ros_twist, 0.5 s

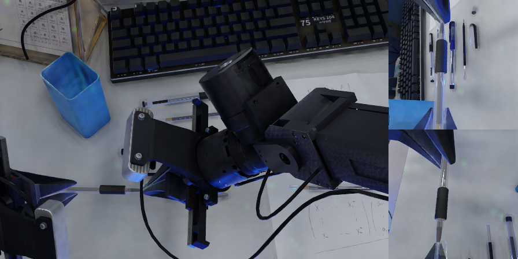R 289 87 99, 1 76 -64, 100 -2 -1, 1. L 290 189 98, 56 -68 -47, -63 2 -78, 10. Camera -5 0 715, 52 5 -85, 1 -100 -6

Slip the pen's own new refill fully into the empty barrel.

right_twist: {linear: {x: -0.001, y: 0.006, z: 0.000}, angular: {x: -0.02, y: -0.02, z: 0.01}}
right_gripper: {position: 0.018}
left_twist: {linear: {x: -0.002, y: -0.002, z: -0.002}, angular: {x: 0.01, y: 0.01, z: -0.01}}
left_gripper: {position: 0.000}
